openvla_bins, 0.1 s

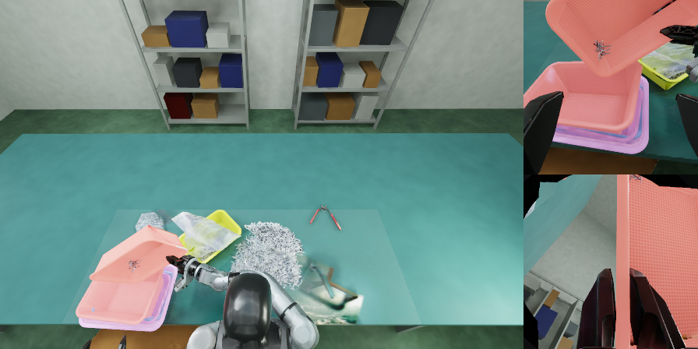R -340 306 852, -91 -23 35, -31 -22 -93, 9. L -418 453 619, -12 -54 83, 99 -4 11, 82. Camera 1082, 0 -66 -75

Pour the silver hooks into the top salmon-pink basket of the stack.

128 128 126 137 128 126 0 128 128 128 128 128 128 255
